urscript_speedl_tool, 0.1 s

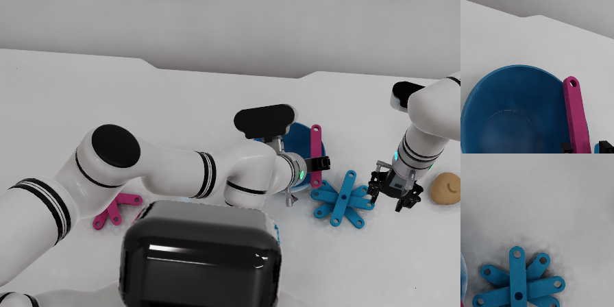R 282 944 409, -1 100 -1, 93 0 -37, 39. L 153 953 486, 39 79 47, 91 -41 -7, 33. Camera 1055, 0 88 47, 100 0 0

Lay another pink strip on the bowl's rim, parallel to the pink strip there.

speedl(in_tool([0.000, 0.000, 0.000, 0.00, 0.00, 0.00]), a=5) # right
rq_move(98) # right
speedl(in_tool([0.021, 0.027, -0.077, 0.00, -0.03, -0.01]), a=5) # left
rq_move(120) # left
